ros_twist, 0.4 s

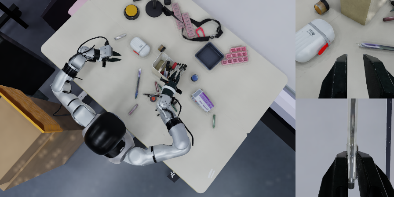R 401 -44 202, 93 21 -31, -21 98 6, 8. L 299 226 133, 55 -66 -51, -77 -64 1, 16. Camera 138 -98 1328, 8 8 -99, 63 -77 -1

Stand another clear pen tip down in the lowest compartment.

right_twist: {linear: {x: -0.010, y: -0.003, z: -0.086}, angular: {x: 0.00, y: 0.00, z: 0.02}}
right_gripper: {position: 0.000}
left_twist: {linear: {x: 0.000, y: 0.000, z: 0.000}, angular: {x: 0.00, y: 0.00, z: 0.00}}
left_gripper: {position: 0.016}
